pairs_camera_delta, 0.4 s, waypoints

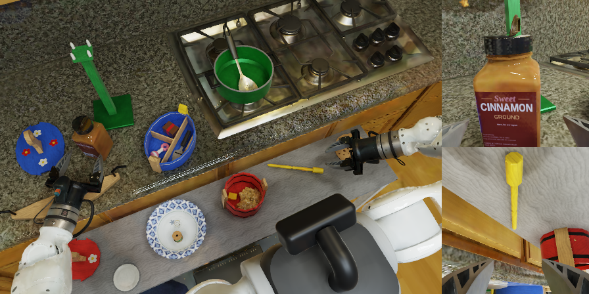R 344 33 1069, -76 21 61, -13 88 -46, 39. L -396 22 979, 9 -84 54, 100 10 -1, 83. Camera 977, 0 -46 -89

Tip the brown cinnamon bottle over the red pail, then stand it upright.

R: position x=+0 y=+0 z=+0 grip=+1 | L: position x=-1 y=-52 z=+33 rotation rx=+0.4 ry=+1.4 rz=-1.9 grip=+1
